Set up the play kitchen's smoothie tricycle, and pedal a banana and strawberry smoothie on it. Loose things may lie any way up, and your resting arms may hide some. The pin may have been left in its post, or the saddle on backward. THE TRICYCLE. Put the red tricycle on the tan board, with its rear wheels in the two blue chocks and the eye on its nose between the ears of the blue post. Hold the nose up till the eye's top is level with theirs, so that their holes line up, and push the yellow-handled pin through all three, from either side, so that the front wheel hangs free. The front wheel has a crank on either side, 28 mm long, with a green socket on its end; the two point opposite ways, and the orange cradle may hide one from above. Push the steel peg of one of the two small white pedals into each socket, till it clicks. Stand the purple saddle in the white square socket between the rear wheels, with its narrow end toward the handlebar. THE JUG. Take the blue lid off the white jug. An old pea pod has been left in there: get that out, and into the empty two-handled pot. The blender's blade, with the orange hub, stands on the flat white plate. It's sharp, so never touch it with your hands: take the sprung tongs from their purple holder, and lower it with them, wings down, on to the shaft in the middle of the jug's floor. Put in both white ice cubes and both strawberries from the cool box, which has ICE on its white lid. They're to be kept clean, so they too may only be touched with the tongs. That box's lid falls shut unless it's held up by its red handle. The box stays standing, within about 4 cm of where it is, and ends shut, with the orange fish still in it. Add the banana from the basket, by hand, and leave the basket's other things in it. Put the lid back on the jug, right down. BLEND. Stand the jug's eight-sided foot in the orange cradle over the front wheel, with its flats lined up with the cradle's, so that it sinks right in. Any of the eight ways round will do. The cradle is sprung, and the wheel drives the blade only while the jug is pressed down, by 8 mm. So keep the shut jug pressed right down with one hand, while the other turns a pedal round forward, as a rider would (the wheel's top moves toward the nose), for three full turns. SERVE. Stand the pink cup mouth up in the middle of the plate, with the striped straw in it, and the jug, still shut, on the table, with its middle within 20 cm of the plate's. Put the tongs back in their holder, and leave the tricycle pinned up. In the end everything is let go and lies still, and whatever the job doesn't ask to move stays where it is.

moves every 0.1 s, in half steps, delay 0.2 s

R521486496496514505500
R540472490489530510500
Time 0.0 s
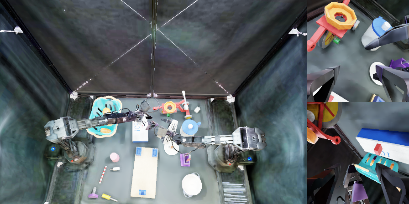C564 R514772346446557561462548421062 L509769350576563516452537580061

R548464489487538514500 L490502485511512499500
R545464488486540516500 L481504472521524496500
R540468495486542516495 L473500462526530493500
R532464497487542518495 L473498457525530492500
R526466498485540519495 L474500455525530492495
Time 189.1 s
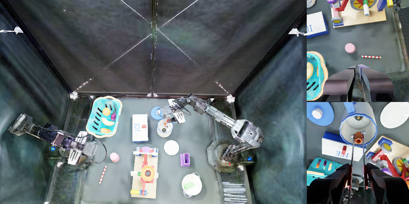C564 R524759347458589485537502407030 L430737294538592494520498598000

R496548493
R495546494
R496540493
R496532493
R496528493
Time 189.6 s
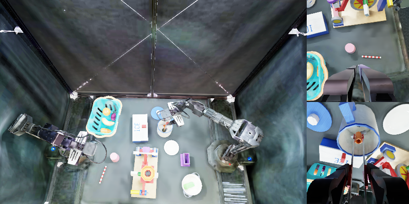C564 R524769347457589485537502407030 L430737294538592494520498598000

R496524493
R496520493
R496518493
R498518492
R498510492
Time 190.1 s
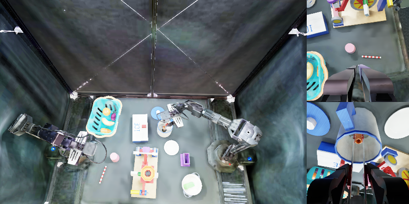C564 R524774348457589485536502407030 L430737294538592494520498598000

R497506495
R498502496
R500500500
hold
hold
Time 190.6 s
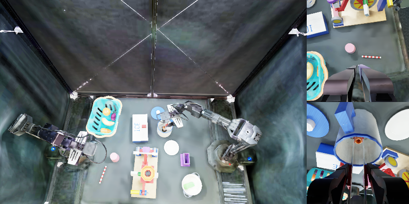C564 R524776347457589485537502407030 L430737294538592494520498598000

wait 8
R498508501502500499490
R498516501
R499524498
R500526496
R503526492
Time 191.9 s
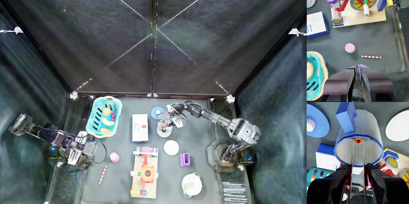C564 R524777348457589486537503407030 L430737294538592494520498598000

R503526492
R502520495
R501520493
R502520495
R502518495
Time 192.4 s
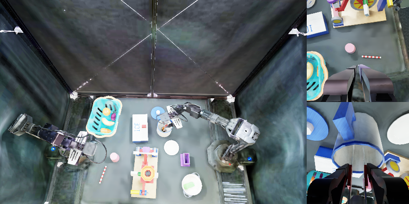C564 R524781348457589486537503407030 L430737294538592494520498598000

R503512492
R503508492
R504506495
R504502498
R503504496
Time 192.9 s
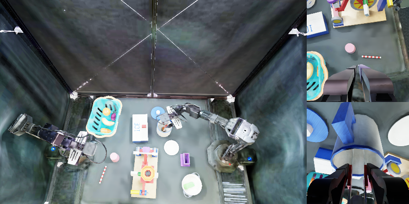C564 R523782348457589486537503407030 L430737294538592494520498598000

R504504498
R504504498
R504504498
R504504498
R504504498
R504504498
R504504498
R504504498
R504504498
R504504498
R504504498
R504504498
hold
R504504498
R503502496
R501504497
R502504499
R500500500
R497496504
R498498501500500500514
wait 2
R496496502503500501491
R496498502501502502491
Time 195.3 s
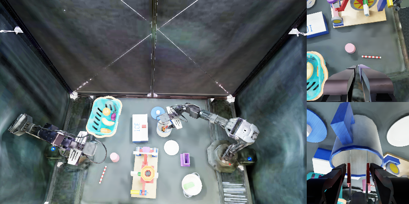C564 R524783348458589485538503407042 L430737294538592494520498598000

R496496502501502502494
hold
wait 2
R500504500
R501508502
R501514497
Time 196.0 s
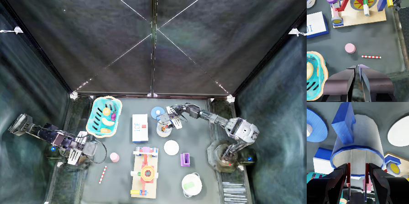C564 R523782348457589486537503407036 L430737294538592494520498598000

R503520496
R503514496
R504512498
R504512495
R505512497
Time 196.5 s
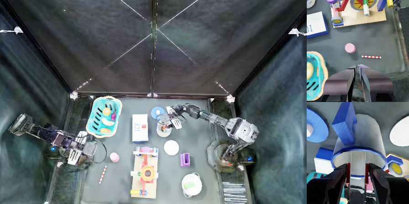C564 R523783348456589487536504407036 L430737294538592494520498598000

R505512497
R505512497
R505512497
R504512495
R505512497
R506512495
R506512495
R505512497
R505512497
R505484497 L520514517500498504514
R505458497 L538530534501496511510
R502434499 L551540546502490512507
R497418504 L553544547500490513506
R496414505 L553544545498494514506
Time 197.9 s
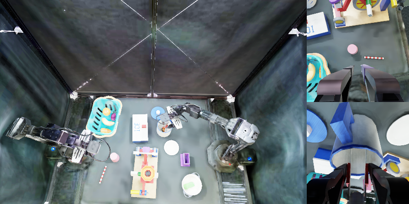C564 R524781348458589485537502407036 L434740297536593496519497598010

R496414505505500504500 L553542545498494514500
R498416501 L551544546498492514507
R497416499 L554540544500494513507
R499418498502502504500 L553536545500494513500
R509442470501506502500 L554530544500494509506
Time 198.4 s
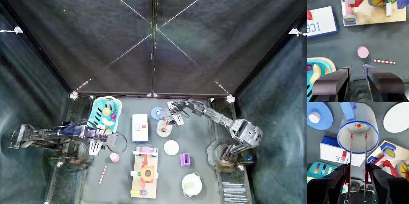C564 R523764348457589486536503407036 L446750308526597498514498599020

R521468444500508500500 L553528545500494509506
R528484424500508500500 L554528544500494509500
R520496442 L537516533
R521502442499506498500 L538514534502496504506
R528504436499510498500 L544516538502496504506
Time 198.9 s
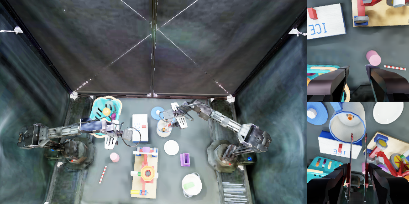C564 R526755339455589488531503405036 L457759317515599499510499599027

R529502422499510498500 L552524543501496506500
R521504440 L538514534
R512506471 L539512536502496504506
R503508494 L547516543501494506506
R502506499 L552524548502494508500
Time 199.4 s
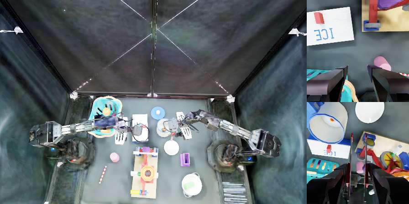C564 R531754326455589490525502403036 L465765324508600500508499600033

R501506502 L555522550502494508500
R500506500 L557522549502494508500
R500506500 L553520549502494508500
R500506500 L553520549502494508500
R500506500 L554520551503494510500
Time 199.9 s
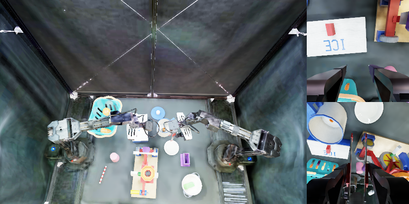C564 R532754326455589490525502403036 L477774334499600501504499600038

R500506500 L552518548502496508500
R500506500 L534504534
R499506498 L528496528503496501500
R500506500 L525492527503496501500
R499506498 L526494525503496501500
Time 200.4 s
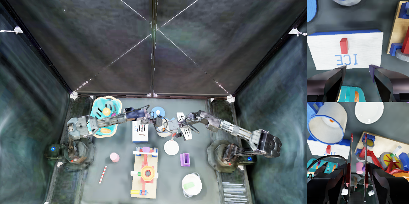C564 R532754326455589490525502403036 L487782342490599501501499600038

R499504498 L521490523
R499504498 L517486520502496499500
R499504498 L515484517
R500504500 L513482516
R499504498 L512482514503496496500
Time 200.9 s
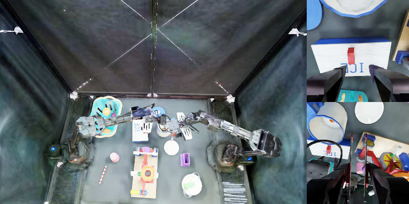C564 R532754326455589490525502403036 L492785346486599501500499600038

R500504500 L513480516
R500504500 L512480514501496497500
R499504498 L506478512
R499504498 L502476508
R499504498 L501472506
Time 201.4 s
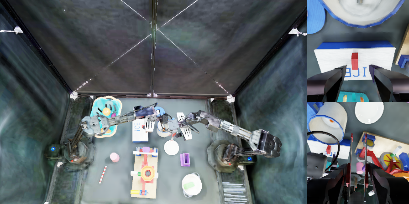C564 R532754326455589490525502403036 L494787348484599501499499600038

R499504498 L503472505503498494500
R499504498 L501472506503498494500
R499504498 L502474504502498495500
L502472504502498495500
L502472504502498495500
L502472504503498494500
L503472505503498494500
L502472504502498495500
L504472503502498495500
L502474504502500495500
L502472504503498492500
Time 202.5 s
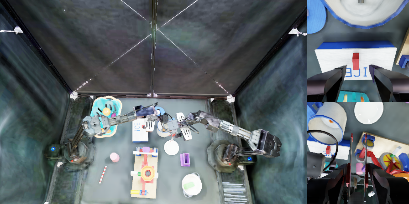C564 R532755326456589490525502403036 L494787349483599501499499600038

L502472504503500494500
L499474503502500495500
L499472503
L500472500
L496486502502496490500
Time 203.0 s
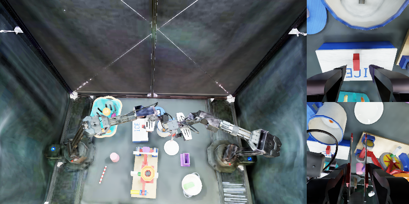C564 R532755326456589490525502403036 L494787349483599501499498600038

L493500504502494486500
L491508505502494487500
L492498506503496489500
L495494503503498492500
L496490502501498493500
L495486503502498495500
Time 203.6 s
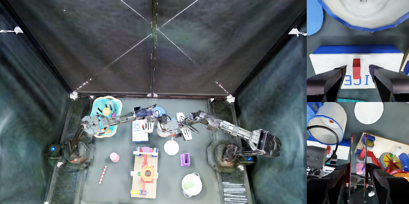C564 R532755326456589490525502403036 L493794349486599501497498600038

L495486503502498495500
L496486505502498495500
L497484504502498495500
L497478504502498495500
L498476505502498495500
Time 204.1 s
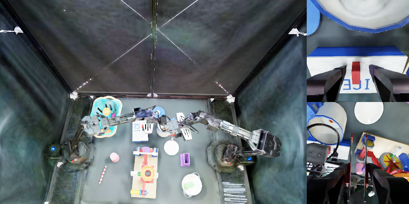C564 R532755326456589490525502403036 L493797349486599501497498600038

L500472504
L504468503503500494500
L504468503503500494495
L503468501502500495495
L503468501502500495490
L503468501502500495490
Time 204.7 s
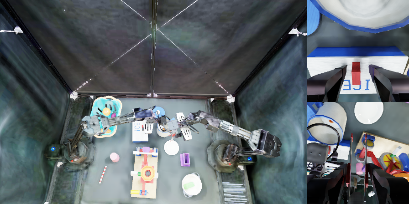C564 R532755326456589490525502403036 L493798349486599501497498600035

L505470502503500492490
L505470502503500492490
L505468504503500494490
L503468501502500495490
L504468498502500495492
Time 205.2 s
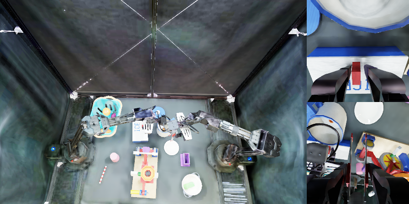C564 R532755326456589490525502403036 L493798349486599502497498600018

L505470497501500493493
L504470498501500493495
L504470498502500495495
L504468498502500495505
L504468498501500493500
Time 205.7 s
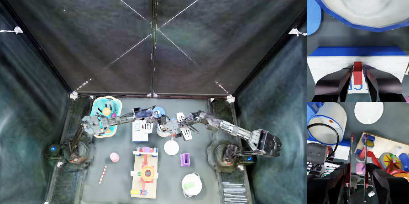C564 R532755326456589490525502403036 L493798350486599502497498600014

L504468500501500493500
L505468497501500493500
L504468498502500495500
L504468498501500493500
L504470498501500493500
L504468498501500493500
L504468498501500493500
L505470497501500493500
L504470498502500495500
L505468497501500493500
L504470498502500495500
L504468498502500495500
L502458499502502478500
L500450496501504463500
L496446493501510454500
L492446493501516454500
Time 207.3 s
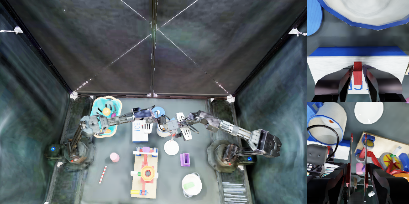C564 R532755326456589490525502403036 L493797350491600502498497600014

L487452493502518456500
L486452491500520457500
L484456490498522458500
L484460490497522459500
L481462490494522458500
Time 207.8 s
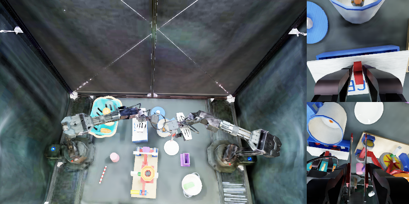C564 R532755326456589490525502403036 L491791350521598502509496600015

L478464491492522459500
L478464493492520459505
L478462496490516458500
L477462499489512456500
L476462501488508455500
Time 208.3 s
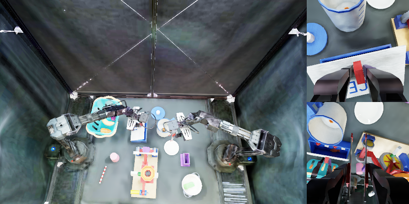C564 R532755326456589490525502403036 L487786349547588491526496597016

L477464503485502454500
L474464507485498454500
L474466507486496455500
L477472508489494461500
L478474509490494467500
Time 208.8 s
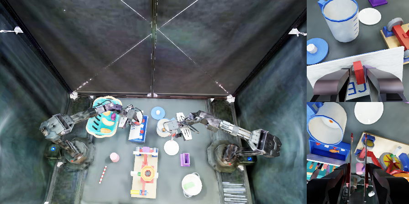C564 R532755326456589490525502403036 L482782349570568480531496595016

L485480506492494480500
L484482508493494481500
L485482510493496479500
L481482512492496475500
L481482512492496475500
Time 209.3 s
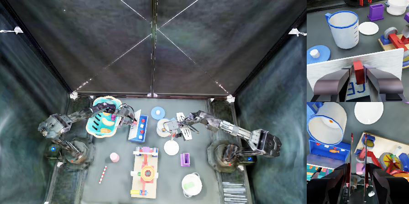C564 R532755326456589490525502403036 L478780350581553477530496595015

L488484511495496482500
L492486511497494490500
L495488507499494494500
L496488509500494496500
L496488509500496496500
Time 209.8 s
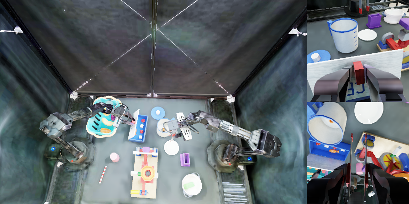C564 R532755326456589490525502403036 L476779350586544474530497595015

L496488509
L495488507
L495488507
L495488507
L496488509
L495488507
L496490509
L496488509
R471498506500504500500 L494490505502498499500
R442496510500508500500 L492490502503498501500
R424488515501510502500 L489490501504500503500
R420496515503510501500 L488488502
R417504518502510504500 L487488500
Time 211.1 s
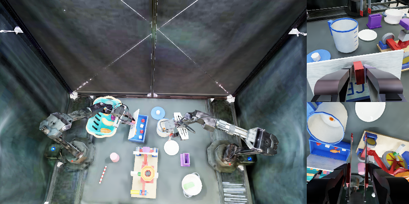C564 R526756327456590491521500402036 L476779350586544475529497596015

R419506517504510503500 L487488500503500501500
R419510517502510504500 L485488501
R416510516502510504500 L483488502
R421510516503510505500 L485488501501500502500
R421514516505510504500 L488488502
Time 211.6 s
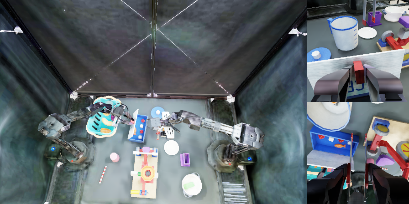C564 R510759330456590494513500401036 L474779351585546475530497595015

R421516516503510505500 L492488502
R426514514502508504500 L494488501
R447502512503506505500 L495490498
R458500510505504504500 L496490500
R462502509503504505500 L496490500
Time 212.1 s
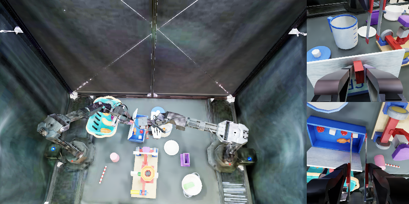C564 R495766333456590497506500400036 L473778351584547475530497595015

R465504507502504504500 L496490500
R470500507503504505500 L497490499
R474494507503504505500 L496490500
R475492504503502505500 L497488499
R478490505503502505500 L496490502
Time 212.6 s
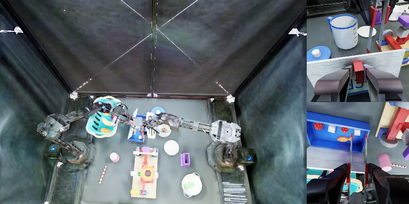C564 R489770334456590499503500400036 L473778351584547475530497595015

R479488504503502505500 L496490500
R479490504503502505500 L496490500
R482488505503502505500 L497490499
R486484503503502505500 L497490499
R489480501503500505500 L497490499
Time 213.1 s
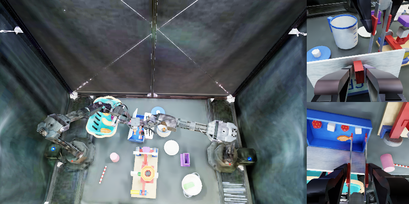C564 R485773335457590500502500400036 L473778351584547475530497595015

R492478502503500505500 L496490500
R492478502503500505500 L496490500
R494480501 L496490500
R492480502503500505500 L496490500
R492478502503500505500 L496490500
R494480501 L497490499
R494478501503500505500 L496490502
R494478501503500505500 L496490500
R494478501503500505500 L496490500
R494480501 L496490500
R495478503 L497490499
R496484500 L496490500
R498486501 L496490500
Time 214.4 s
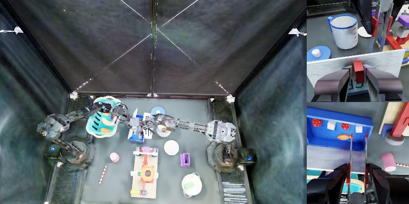C564 R484773335456590500502501400036 L473778351584547475530497595015

R497488499 L496490500
R498488501 L497490499
R499488503 L497490499
R500490500 L497492499
R500490500 L497490499
R500488500 L497490499
R500488500 L497490499
R500490500 L497492499
R499490498 L497492499
R500490500 L497490499
R500490500 L497492499
R501490502 L497492499
R500488500 L497492499
R500490500 L497492499
R500490500 L497492499
R499490498 L497490499
R500490500 L497492499
R500490500 L499492498
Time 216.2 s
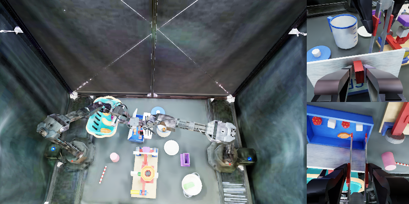C564 R484772335455589501502501400036 L473778351584548475530497595015

R500490500 L500492500
R500490500 L499492498
R500488500 L499492498
R500488500 L499492498
R500490500 L499492498
R500490500 L499492498
R500490500 L499492498
R500488500 L499492498
R500488500 L500490500
R500490500 L499492498
R500490500 L499492498
R500488500 L500490500
R499490498 L500492500
R500492500 L499492498
R500490500 L499494498
R500490500 L500492500
R500492500 L500490500
R499490498 L501492497
R497494499501506502500 L501492497
R496498500500512500500 L500492500
R499520498500508500500 L499492498
R504540498501502497500 L501492497
R507542501 L500492500
R508548498 L500492500
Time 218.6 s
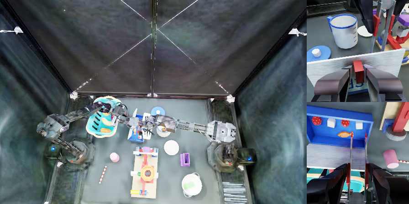C564 R483772335454589503497502400036 L473778351584548475530497595015

R505552497 L500492500
R505548497 L499494498
R507544496 L500492500
R507540496 L499492498
R507538496 L500492500
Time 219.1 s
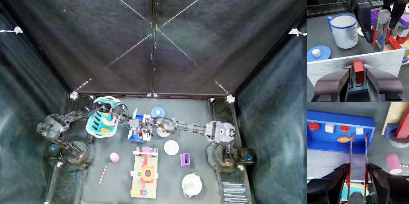C564 R483779335454589504496502400035 L473778351584548475530497595015

R507536496 L499494498
R508536494 L500492500
R509530495 L500492500
R508526498 L502492499
R507522496 L500492500
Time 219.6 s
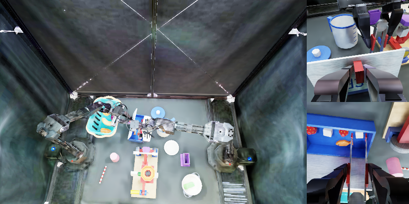C564 R483783335454589504496502400035 L473778351584548475530497595015

R504516500 L500492500
R503514501498500496500 L500492500
R503510501499500498465 L500492500
R502508499499500498465 L500492500
R503506501499500498470 L500492500
